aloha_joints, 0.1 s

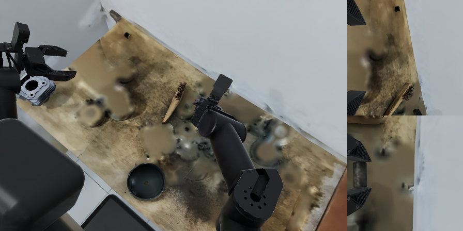R joints -72 -18 95 -65 -113 19 -37, 623 -13 66, 55 19 -81, 14 -98 -13, 46. L joints 3 7 47 -129 -31 47 -92, 373 436 212, 75 -33 -58, -38 -92 3, 103. Camera 154 -207 952, 34 28 -90, 63 -77 0
[0.058, 0.114, 0.823, -2.254, -0.541, 0.827, -1.602, 1.00, -1.265, -0.323, 1.656, -1.141, -1.977, 0.324, -0.641, 0.44]

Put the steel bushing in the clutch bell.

[0.058, 0.114, 0.823, -2.254, -0.541, 0.827, -1.602, 1.00, -1.273, -0.480, 1.614, -1.471, -2.018, 0.289, -0.812, 0.00]
